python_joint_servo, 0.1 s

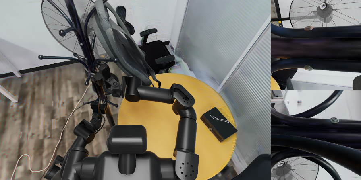R joints -95 -14 82 -99 -93 7 -38, 511 228 638, 68 73 2, 73 -68 2, 59. L joints 8 35 -13 -130 36 23 29, 504 216 322, 99 -8 -13, -8 -100 1, 32. Camera -102 -49 1334, 55 3 -83, 2 -100 -2
right.servo_j([-1.665, -0.250, 1.440, -1.732, -1.629, 0.126, -0.668])
right.gripper.move(0.059)
left.servo_j([0.143, 0.618, -0.219, -2.265, 0.634, 0.407, 0.501])
left.gripper.move(0.032)

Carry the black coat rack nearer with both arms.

right.servo_j([-1.675, -0.267, 1.432, -1.784, -1.640, 0.103, -0.670])
right.gripper.move(0.048)
left.servo_j([0.186, 0.622, -0.198, -2.331, 0.613, 0.384, 0.539])
left.gripper.move(0.000)
